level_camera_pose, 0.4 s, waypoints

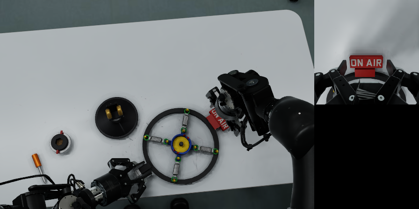R 196 1019 262, 2 100 1, 55 0 -83, 85. L -38 1022 105, 70 57 43, -53 1 85, 35. Camera 1044, 0 96 29, 100 0 0
R549755316502600501555500417085 L491755276570557543447501585035

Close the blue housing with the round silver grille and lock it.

R549751316501600501556500417087 L486744278565564541447500585036
